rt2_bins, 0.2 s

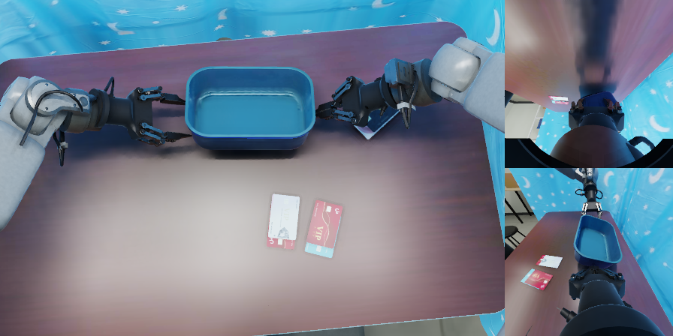R 493 -132 69, 0 71 -70, 100 0 0, 2. L 500 109 76, 2 -80 -60, 100 1 1, 63. Camera 152 7 1222, 21 -1 -98, -7 -100 0

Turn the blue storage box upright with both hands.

0 128 127 113 128 129 128 242 129 129 115 130 128 129 79
